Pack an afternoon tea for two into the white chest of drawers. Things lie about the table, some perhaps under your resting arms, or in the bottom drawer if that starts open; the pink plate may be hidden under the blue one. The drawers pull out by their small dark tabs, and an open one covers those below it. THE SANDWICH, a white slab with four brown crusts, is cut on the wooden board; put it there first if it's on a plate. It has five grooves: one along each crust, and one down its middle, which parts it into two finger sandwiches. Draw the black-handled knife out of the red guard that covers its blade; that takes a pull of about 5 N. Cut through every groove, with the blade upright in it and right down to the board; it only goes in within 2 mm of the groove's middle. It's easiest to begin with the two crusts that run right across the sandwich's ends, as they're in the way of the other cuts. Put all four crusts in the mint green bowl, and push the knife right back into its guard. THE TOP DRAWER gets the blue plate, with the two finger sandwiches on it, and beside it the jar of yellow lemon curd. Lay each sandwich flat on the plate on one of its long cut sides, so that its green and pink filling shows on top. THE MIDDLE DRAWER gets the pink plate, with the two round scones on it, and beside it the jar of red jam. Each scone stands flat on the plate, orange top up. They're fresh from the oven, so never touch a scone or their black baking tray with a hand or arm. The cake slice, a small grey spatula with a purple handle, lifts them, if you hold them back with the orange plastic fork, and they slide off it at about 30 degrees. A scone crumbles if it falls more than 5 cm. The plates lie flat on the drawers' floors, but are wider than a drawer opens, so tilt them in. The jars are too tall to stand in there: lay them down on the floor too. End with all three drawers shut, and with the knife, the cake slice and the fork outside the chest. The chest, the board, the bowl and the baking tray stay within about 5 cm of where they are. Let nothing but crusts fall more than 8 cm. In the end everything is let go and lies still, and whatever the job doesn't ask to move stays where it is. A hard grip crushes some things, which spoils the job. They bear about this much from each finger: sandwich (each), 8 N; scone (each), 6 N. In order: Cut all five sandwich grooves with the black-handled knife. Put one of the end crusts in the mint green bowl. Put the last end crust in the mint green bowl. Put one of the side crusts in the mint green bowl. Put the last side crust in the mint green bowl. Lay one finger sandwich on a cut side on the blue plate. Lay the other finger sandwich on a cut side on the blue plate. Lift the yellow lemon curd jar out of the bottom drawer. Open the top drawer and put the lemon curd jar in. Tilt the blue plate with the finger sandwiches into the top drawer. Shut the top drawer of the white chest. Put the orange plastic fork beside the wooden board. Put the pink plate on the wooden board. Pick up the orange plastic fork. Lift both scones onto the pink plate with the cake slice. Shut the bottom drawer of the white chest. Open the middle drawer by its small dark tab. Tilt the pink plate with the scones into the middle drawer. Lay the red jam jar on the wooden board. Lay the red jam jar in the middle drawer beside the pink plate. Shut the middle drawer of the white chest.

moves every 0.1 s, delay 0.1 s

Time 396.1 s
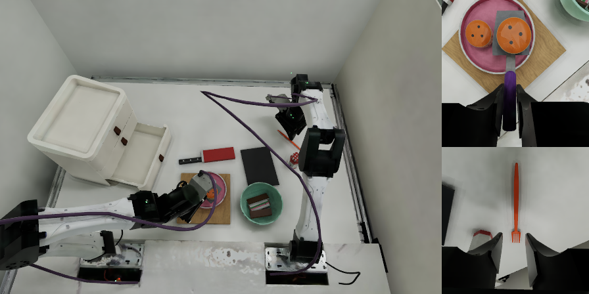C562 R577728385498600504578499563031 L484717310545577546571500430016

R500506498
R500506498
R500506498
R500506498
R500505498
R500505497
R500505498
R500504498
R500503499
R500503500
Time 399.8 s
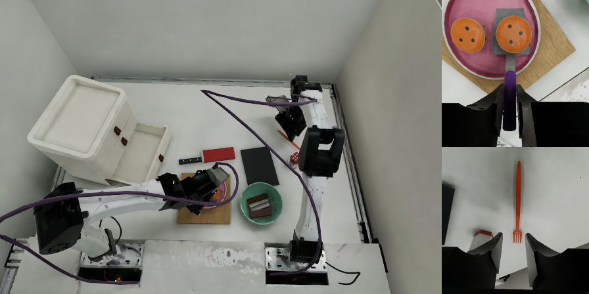C562 R577729384498600503578500563031 L487723313529591530572500430016

L482500490489502513490
L483499491489502513490
L484498492489502512490
L484498491490501512490
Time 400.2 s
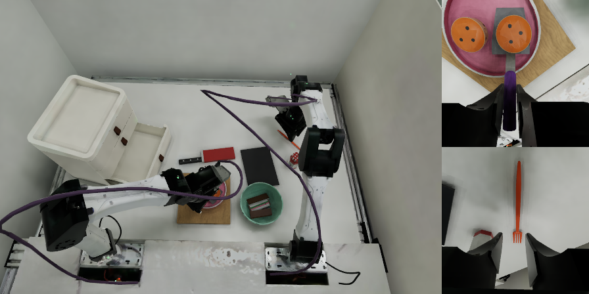C562 R577729384498600503578500563031 L487722313524594525572500430016

L484498491490501512490
L484498491490501512490
L484497491489501512490
L483497491489501512490
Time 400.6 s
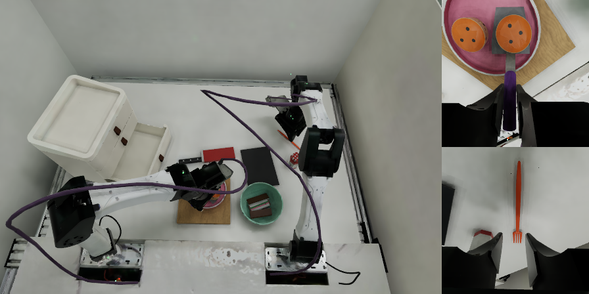C562 R577729384498600503578500563031 L488721313520596521572501430016

L483497491489501512490
L482496490489502512490
L481496488488502512490
L480495487488502513490
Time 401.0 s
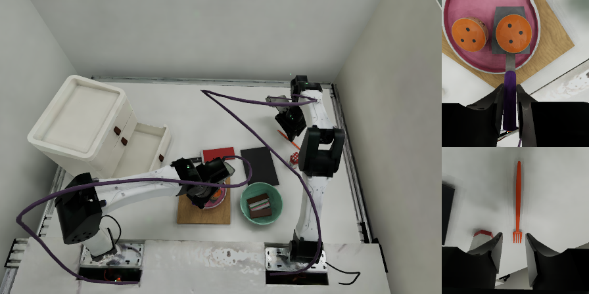C562 R577729384498600503578500563031 L488720314516597517572500430016

L479495486488501513490
L480494486488501512490
L480493487488501512490
L480492487488501512490
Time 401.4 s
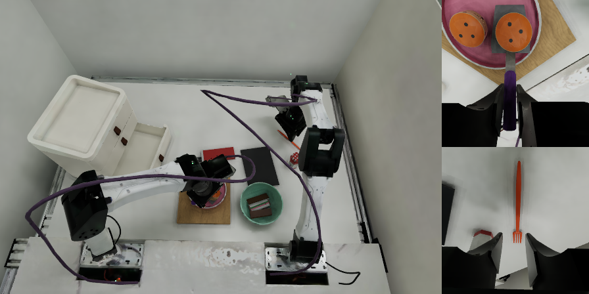C562 R577729384498600503578500563031 L487719313511599512572500430016

L482492488489501512490
L484490490491501510490
L486488491492501508490
L486489492493501506490
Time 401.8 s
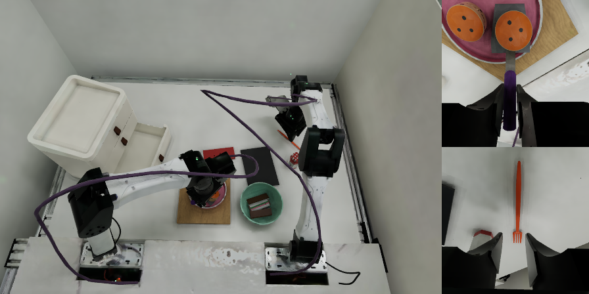C562 R577729384498600503578500563031 L487718312506600507572500430016

L488491494494501505490
L490492496495501504490
L491492496496501503490
L492493496496501503490
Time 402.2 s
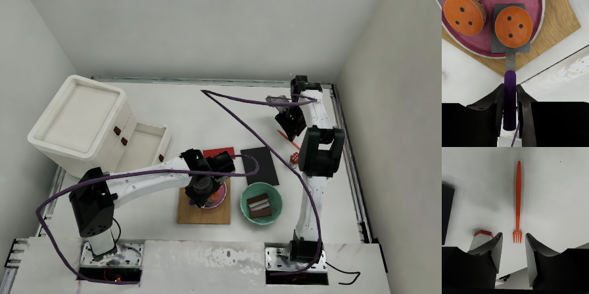C562 R577729384498600503578500563031 L485717311504600504572500430016

L492493496497501503490
L493493497497501503490
L495495498498501502490
L496497498
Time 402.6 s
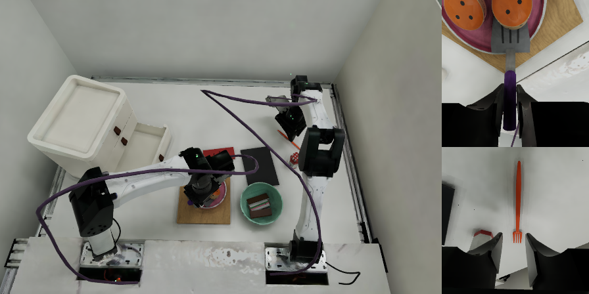C562 R577729384498600503578500563031 L484715311502600502571500430016

L497500499
hold
hold
hold
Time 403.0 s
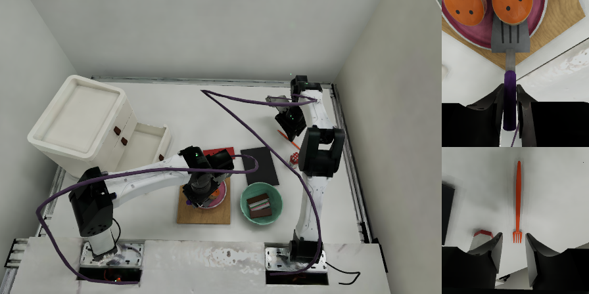C562 R577729384498600503578500563031 L483715310501600501571500429016

hold
L498501498499499502490
L496502496497499503490
L495502495496499504490
L496501496496499504490
L497499497497499503490
L497498497497500503490
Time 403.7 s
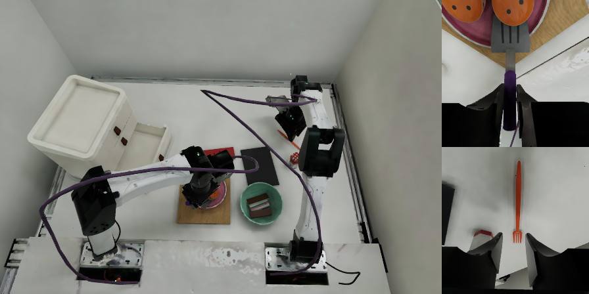C562 R577729384498600503578500563031 L482715309498600498571500429016

L496498496496500504490
L497498497497500504490
L499498498497500503490
L499499498
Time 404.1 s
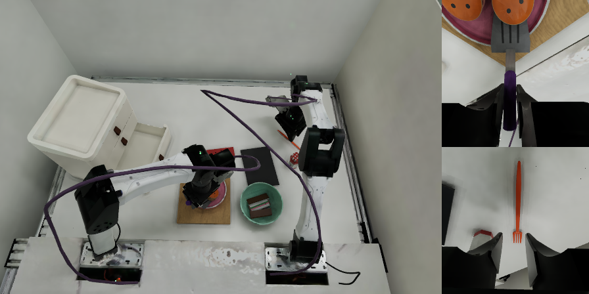C562 R577729384498600503578500563031 L482715309496600497571500429016

L498499498
L498500498
L498500498
L498500498
L498500498
L498500498
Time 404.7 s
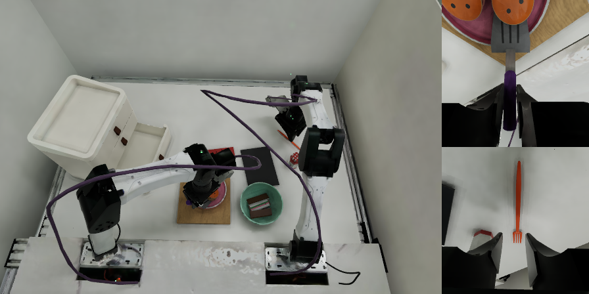C562 R577729384498600503578500563031 L482715309496600496571500429016

L498500498
L498500498
L499500499
hold
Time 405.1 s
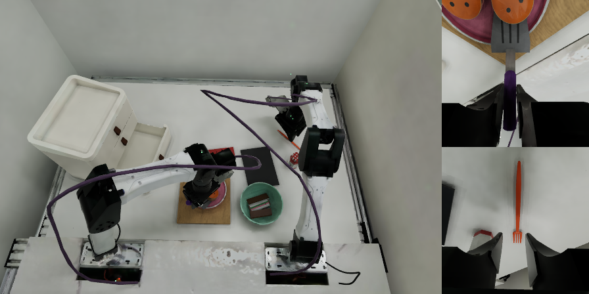C562 R577729384498600503578500563031 L482715309495600495571500429016

hold
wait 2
L496498495501500499490
L494495492502500498490
L491493490504499496490
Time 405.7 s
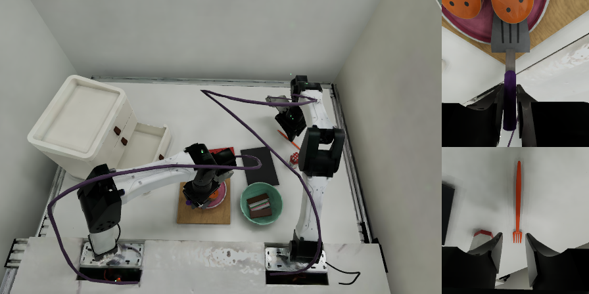C562 R577729384498600503578500563031 L482715309495600495571500429016

L488490488506499495490
L489482489510498491490
L493475491514499487490
L492474490514499488490
